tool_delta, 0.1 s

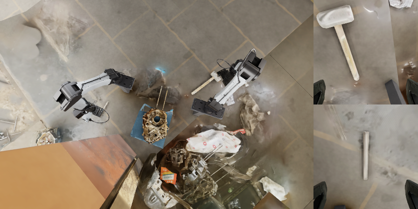R -466 1368 126, -2 100 -7, -90 1 44, 98. L 492 1321 338, -5 100 -6, 45 -3 -89, 98. Camera 1542, 0 99 12, 100 0 0

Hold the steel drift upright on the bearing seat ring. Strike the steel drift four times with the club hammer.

R487503524499499499500 L511447547502510487500
